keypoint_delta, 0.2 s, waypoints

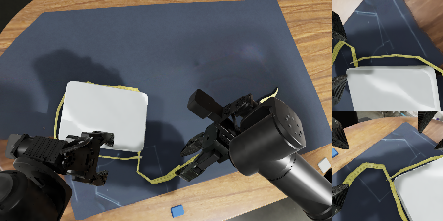R 291 740 102, -34 89 -29, 40 42 82, 60. L 115 752 111, 55 83 11, 11 -20 97, 59. Camera 851, 31 90 30, 95 -32 0

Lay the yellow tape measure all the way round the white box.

R500502499500499500501500499 L493495503502502498498501489
